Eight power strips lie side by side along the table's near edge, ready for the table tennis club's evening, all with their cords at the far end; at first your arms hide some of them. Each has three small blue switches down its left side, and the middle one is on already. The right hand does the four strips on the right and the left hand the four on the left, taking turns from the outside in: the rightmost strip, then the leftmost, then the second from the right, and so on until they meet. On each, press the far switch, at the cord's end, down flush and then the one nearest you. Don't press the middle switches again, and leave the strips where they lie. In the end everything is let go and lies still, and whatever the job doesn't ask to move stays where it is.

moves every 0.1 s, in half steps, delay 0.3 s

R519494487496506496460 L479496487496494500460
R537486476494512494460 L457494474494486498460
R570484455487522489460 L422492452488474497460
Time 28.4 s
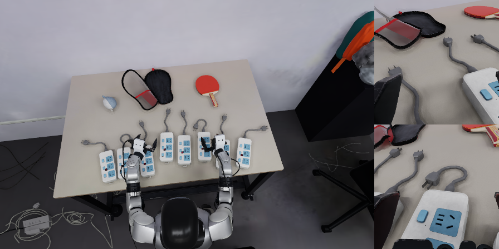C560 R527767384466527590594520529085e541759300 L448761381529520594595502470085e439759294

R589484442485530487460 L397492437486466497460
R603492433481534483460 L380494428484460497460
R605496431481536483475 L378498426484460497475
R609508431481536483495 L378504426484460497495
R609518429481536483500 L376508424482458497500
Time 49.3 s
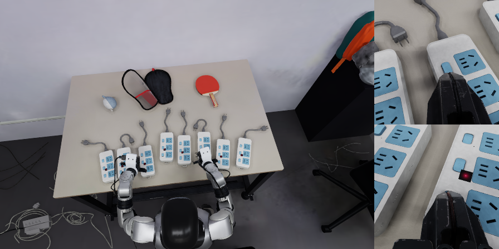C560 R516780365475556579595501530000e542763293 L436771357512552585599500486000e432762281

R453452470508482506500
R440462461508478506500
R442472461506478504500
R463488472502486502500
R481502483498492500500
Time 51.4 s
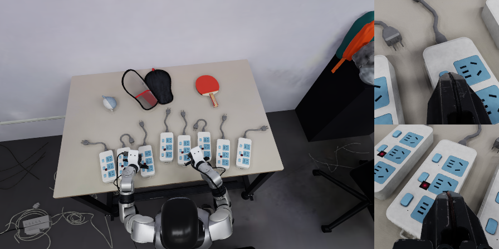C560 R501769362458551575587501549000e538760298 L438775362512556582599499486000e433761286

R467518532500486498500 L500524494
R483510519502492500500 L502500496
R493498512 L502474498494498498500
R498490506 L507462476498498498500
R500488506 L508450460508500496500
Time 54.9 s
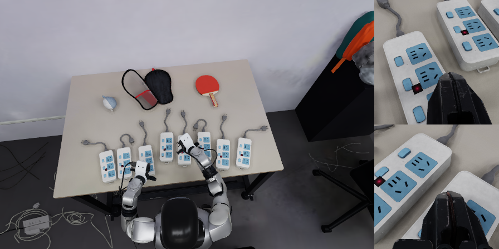C560 R489774379448555565578501562000e532749311 L451767349522550584597499474000e435764279

R502524492 L527518605496510502500
R500500494 L522522585496508502500
R496474496 L517524563498506502500
R497462474500498500500 L510516534
R496452458506498506500 L505502518
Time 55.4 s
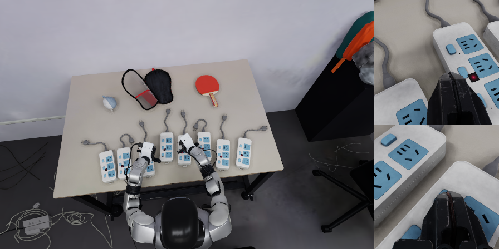C560 R489780381449556565579500562000e529748311 L457769369528551581595499468000e437757295

R492464420508498508500 L504492508
R489476398504498506500 L506488506
R491492404502498502500 L506486506
R492498424500498498500 L506486506
R494520456494498496500 L506490506
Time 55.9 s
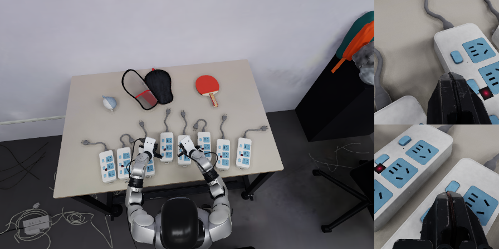C560 R490775372449555566579500561000e534753307 L458773377529554579594499466000e439754299

R491536476490498494500 L504494504
R497548486492498496500 L504496502
R501556484494498496500
R501540486
R501528488
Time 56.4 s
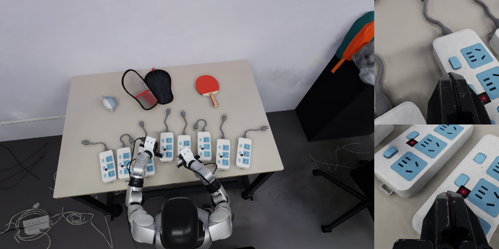C560 R490777361449557565579500562000e536759300 L459772377530552580594500466000e439754300

R500500492496500498500
R500474494
R514458501500504502500
R526448509506510508500
R535460512508512510500
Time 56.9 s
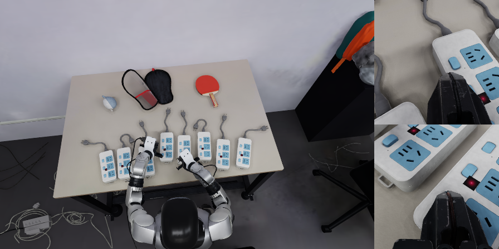C560 R490780360449557565578499562000e537761299 L459772377530552580594500465000e439754300

R535470512506512508500
R522486505502508504500
R510496500
R502506494
R498506494
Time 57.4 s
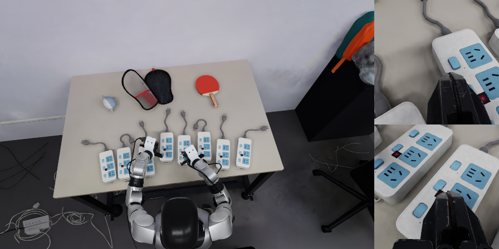C560 R496770363452551572583499556000e538759300 L459772377530552580594500465000e439754300

R498506494
R498508494
R498506494
R498504496
hold
hold
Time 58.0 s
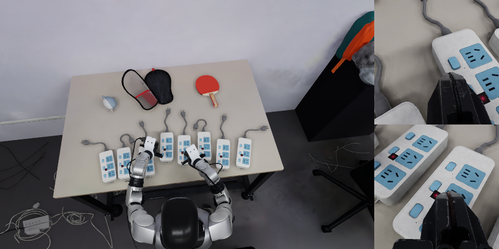C560 R497770363453551572584499555000e539759300 L459772377530552580594500465000e439754300

hold
R512492499502500502540 L515510519496500500500
R528482499506500504540 L530522539492500502500
R554462499512500507540 L532540544488500505500
R568448499517500511540 L522556537486498507500
R560450501517500511540 L505560514490498504500
R544456500513498511528 L494560496494498504500
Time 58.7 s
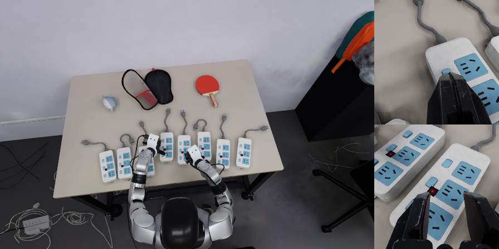C560 R499770363453551572584500555030e540759299 L463772381531553579594499465000e442752303

R522472501508498508511 L490540490
R512484503 L496526492
R502492502 L498502494
R504496504 L498476498496500502500
R506496504 L499464476500500500500
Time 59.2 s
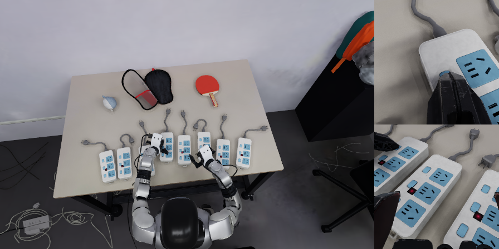C560 R510763362450542576584500555085e549758295 L465780385529556578594499466000e447751306

R506496502 L498454460508500498500
R504498502 L502464426510502496500
L503474404506502498500
L504490410
L503498430500500500500
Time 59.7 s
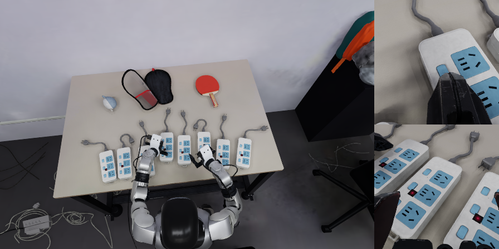C560 R510762363449541576583500555085e549758295 L465777381529556577594499465000e445752304

L500518462494500502500
L499534482490498504500
L497548488492500502500
L493558484494498502500
L491542488
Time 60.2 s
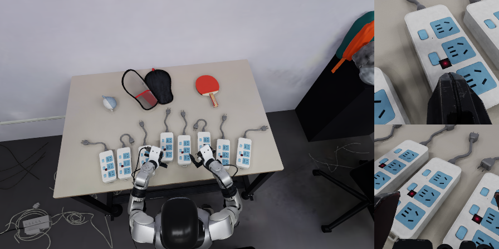C560 R510761363449540576583500555085e549758295 L465775365530555578594499465000e441761293

L496528492
L496502494
L498476498494500500500
L470460499500492498500
L442450505510482496500
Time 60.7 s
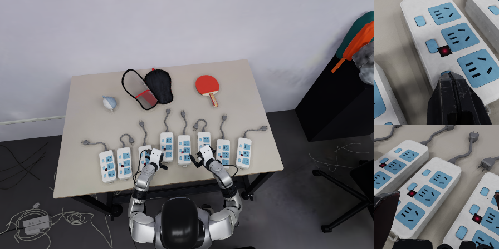C560 R510762363449540576583500555085e549758295 L465780364529555578594500465000e441763290

L426462506510476496500
L428470505508476496500
L452486502504484498500
L474498499500492500500
L490506496
